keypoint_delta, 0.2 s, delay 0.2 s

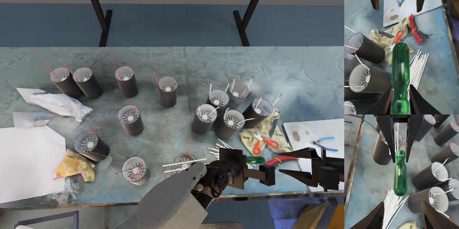R 336 491 89, -77 58 24, -3 -41 91, 45. L 235 527 99, 71 63 30, 3 41 -91, 21. Camera 795, 2 90 44, 100 -3 0

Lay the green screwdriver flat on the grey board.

R500500500500498504500502496 L499500501499492524499509485
